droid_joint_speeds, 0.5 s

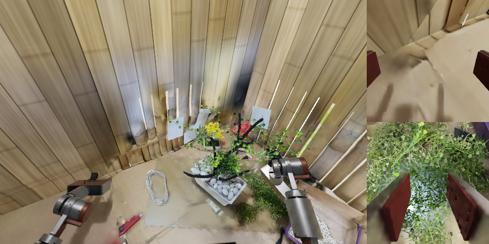R joints 116 -87 -86 -75 -20 89 61, 495 -464 102, 18 -38 -91, -92 -38 -2, 31. L joints -81 -90 103 -101 15 46 -18, 550 422 114, 73 1 -68, 1 -100 0, 84. Torso joints 196. Base. Camera 60 1 930, 76 0 -65, 0 -100 0

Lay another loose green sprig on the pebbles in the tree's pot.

[0.34, -0.16, 0.64, 0.63, 0.06, -0.02, -0.03, 0.62, 0.00, 0.00, 0.00, 0.00, 0.00, 0.00, 0.00, 0.00, 0.000, 0.000, 0.000, 0.002]
